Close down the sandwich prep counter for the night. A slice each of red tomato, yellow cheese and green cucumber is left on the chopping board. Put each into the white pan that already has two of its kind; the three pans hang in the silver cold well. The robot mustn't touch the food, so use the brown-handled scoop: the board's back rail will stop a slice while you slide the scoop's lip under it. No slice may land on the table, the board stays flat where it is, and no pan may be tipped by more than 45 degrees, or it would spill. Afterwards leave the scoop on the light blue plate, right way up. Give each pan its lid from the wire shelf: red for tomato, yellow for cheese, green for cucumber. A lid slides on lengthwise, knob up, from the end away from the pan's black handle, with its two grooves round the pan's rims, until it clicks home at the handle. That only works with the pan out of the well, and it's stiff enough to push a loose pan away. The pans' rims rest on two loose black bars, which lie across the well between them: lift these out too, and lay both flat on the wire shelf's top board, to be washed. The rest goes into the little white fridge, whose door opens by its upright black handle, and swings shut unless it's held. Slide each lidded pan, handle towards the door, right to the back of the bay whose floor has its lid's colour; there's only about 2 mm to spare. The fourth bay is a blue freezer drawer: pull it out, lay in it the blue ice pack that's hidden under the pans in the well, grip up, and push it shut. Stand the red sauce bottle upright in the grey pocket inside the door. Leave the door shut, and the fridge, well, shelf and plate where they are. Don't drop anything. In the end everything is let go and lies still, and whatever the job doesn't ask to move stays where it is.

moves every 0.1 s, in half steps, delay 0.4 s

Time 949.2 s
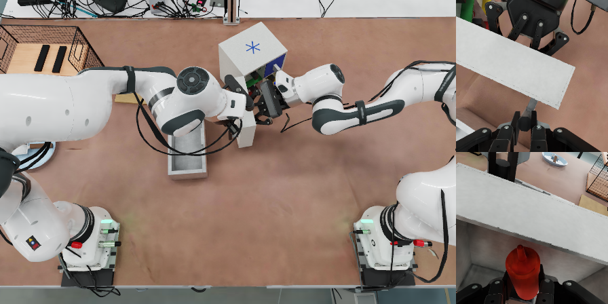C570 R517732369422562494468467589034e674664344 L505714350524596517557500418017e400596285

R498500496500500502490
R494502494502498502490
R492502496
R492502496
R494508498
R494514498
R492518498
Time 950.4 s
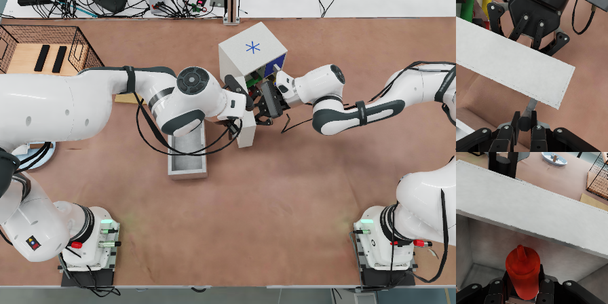C570 R518733369422562494468468589034e674664344 L505714350524596517557500418017e400596285

R488516498506498500490
R488516500506498500490
R490516500506498500490
R490516502506498500490
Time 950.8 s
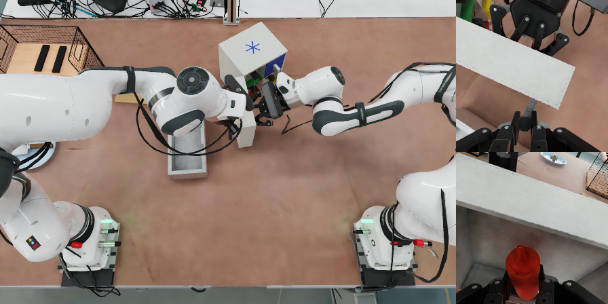C570 R518734368421561494469469590034e674665344 L505714350524596517557500418017e400596285

R492514502
R492512504
R496508508
R496500506
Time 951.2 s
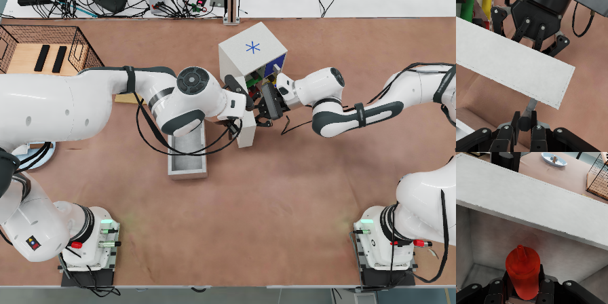C570 R517735368421561494469468589034e674665344 L505714350524596517557500418017e400596285

R498494504
R500492504
R500492504
R500492504
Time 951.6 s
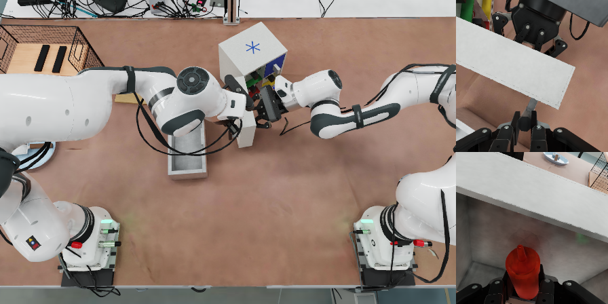C570 R517737368421561495468467589034e672666345 L505714350524596517557500418017e400596285

R500492504
R500494504
R500494504
R502496504
hold
R504506492
R504506490
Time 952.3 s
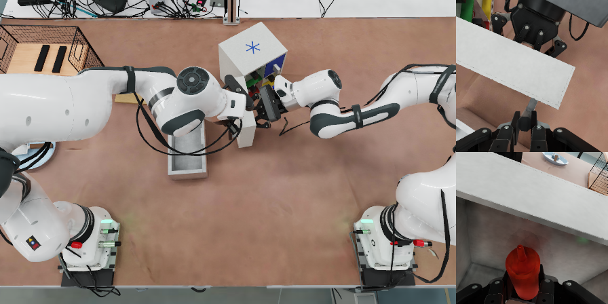C570 R516736368421561495468467589034e672667345 L505714350524596517557500418017e400596285

R504506490
R504506490
R504504490
R502502492
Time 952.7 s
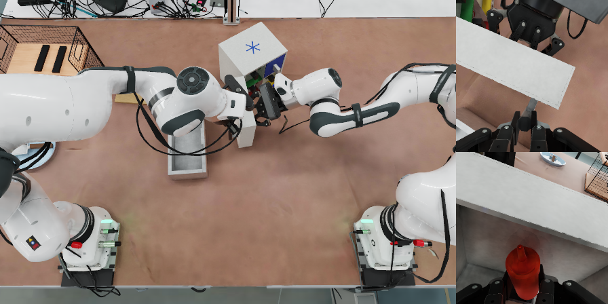C570 R516736369421561496469466589034e672666345 L505714350524596517557500418017e400596285

R502502494
hold
hold
hold
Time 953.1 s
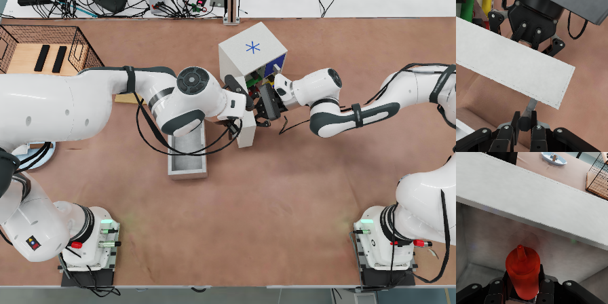C570 R516736369421561495469466589034e672666345 L505714350524596517557500418017e400596285

R502500498
R504502494
R504504490498502500490
R504504490
R504502492
R504502492
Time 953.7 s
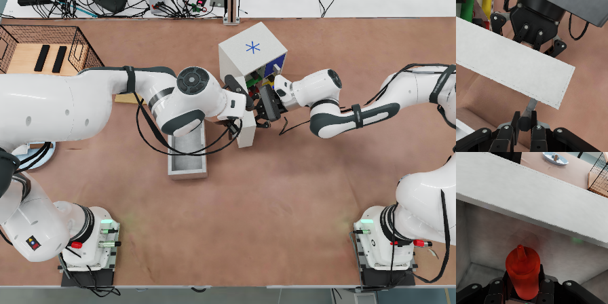C570 R516737368421561495468467589034e672667345 L505714350524596517557500418017e400596285

R502504496490508498490
R500504500482516496490
R498504504474520492490
R496504506472522490490
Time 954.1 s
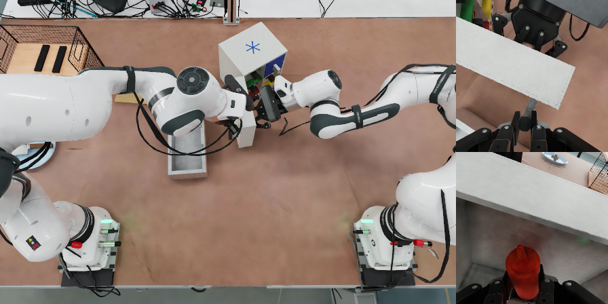C570 R516737367421561495469468589034e672667345 L505714350524596517557500418017e400596285

R494506506472522490490
R492510508470524488490
R492514510470522486490
R492518512470522486490
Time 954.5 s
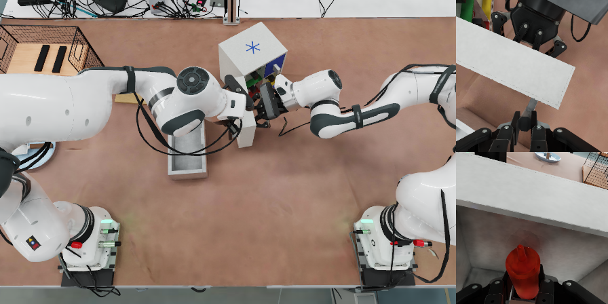C570 R516737368421561495476476594034e672667345 L505714350524596517557500418017e400596285

R492516508478514486490
R494514506488508488490
R494512504494504490490
R494510502496502490490
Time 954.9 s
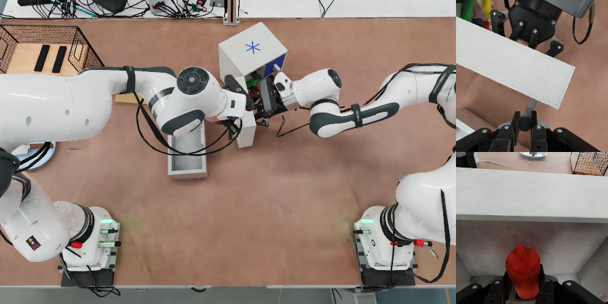C570 R516737370421561496487490599034e672667345 L505714350524596517557500418017e400596285

R494510502498500492490
R494510502498500492490
R494508502498500492490
R496504502500500494490
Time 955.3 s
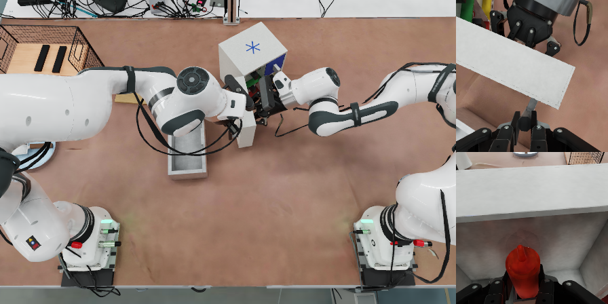C570 R516738370422562496492497600034e671666346 L505714350524596517557500418017e400596285

hold
hold
hold
hold
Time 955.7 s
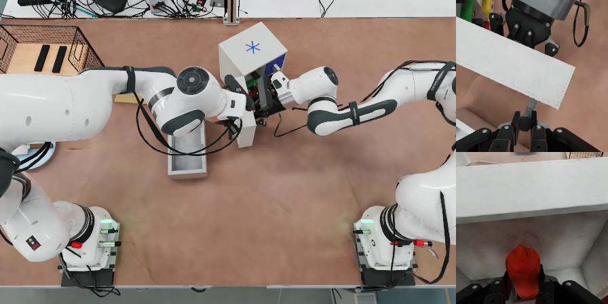C570 R515739371424564495492498600034e669664346 L505714350524596517557500418017e400596285

hold
hold
hold
hold
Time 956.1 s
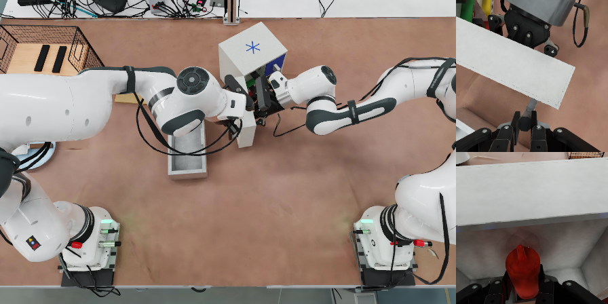C570 R515739371425566495492498600034e667661346 L505714350524596517557500418017e400596285

hold
hold
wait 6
R498498496
R498500496
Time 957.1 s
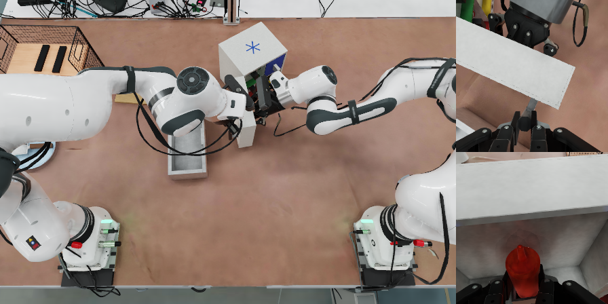C570 R516739371425566496493498600034e668662346 L505714350524596517557500418017e400596285

R498500496
hold
R500506498
R500510498
